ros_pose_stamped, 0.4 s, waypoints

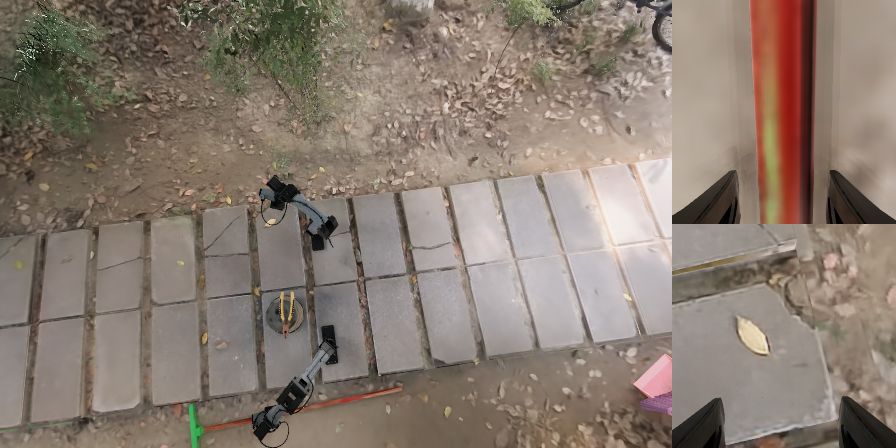R 196 -443 275, 49 -11 -87, -21 -98 1, 57. L 357 640 -86, 20 19 -96, 5 -98 -19, 45. Camera -56 144 1891, -3 -26 -97, -99 13 0
right_pose: {position: {x: 0.1957, y: -0.4432, z: 0.2748}, orientation: {x: 0.961, y: -0.101, z: 0.256, w: 0.031}}
right_gripper: {position: 0.0568}
left_pose: {position: {x: 0.3574, y: 0.6401, z: -0.0861}, orientation: {x: -0.990, y: -0.017, z: -0.105, w: 0.096}}
left_gripper: {position: 0.0451}

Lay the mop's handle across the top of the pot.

right_pose: {position: {x: 0.1841, y: -0.4975, z: 0.2746}, orientation: {x: 0.952, y: -0.168, z: 0.253, w: 0.045}}
right_gripper: {position: 0.0575}
left_pose: {position: {x: 0.3560, y: 0.6406, z: -0.0912}, orientation: {x: -0.990, y: -0.018, z: -0.103, w: 0.090}}
left_gripper: {position: 0.0447}
